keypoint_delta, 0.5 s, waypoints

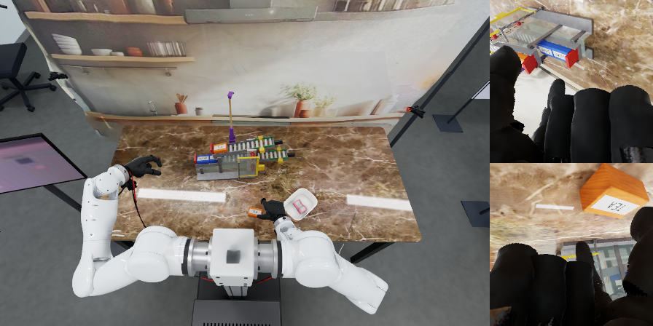R 94 1203 474, -74 64 21, -25 3 -97, 53, tips -9 -106 213, 5 -179 200, -24 -127 100, -12 -128 91, 9 -120 81. L -372 995 574, 89 46 -1, -21 41 89, 45, tips -34 116 205, -20 167 199, -28 125 101, -16 123 93, 2 118 87. Camera 1264, 0 85 53, 100 0 0

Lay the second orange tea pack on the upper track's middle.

R498508497499503498499499489t501499500i501501500 L500500500499502504501498496t501500500i500500500r500500500l500500500
